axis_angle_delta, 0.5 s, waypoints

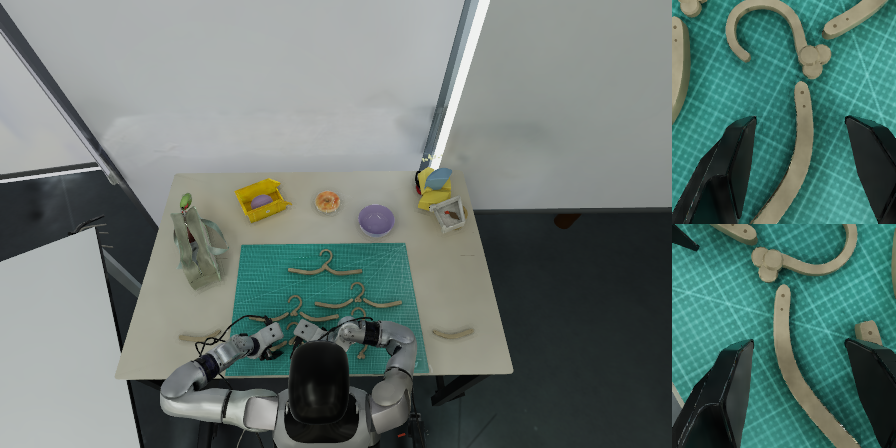R 212 49 36, 25 45 -86, 88 -48 0, 51. L 211 153 26, 26 -51 -82, -90 -44 0, 52. Camera -107 -23 1179, 55 -1 -84, -1 -100 0

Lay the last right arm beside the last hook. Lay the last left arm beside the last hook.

right position: 1.0 -19.4 0.9; rotation: -0.62 0.66 0.43 2.2; gripper: 5.2
left position: 1.2 9.7 2.3; rotation: -0.26 -0.05 0.96 3.3; gripper: 5.2
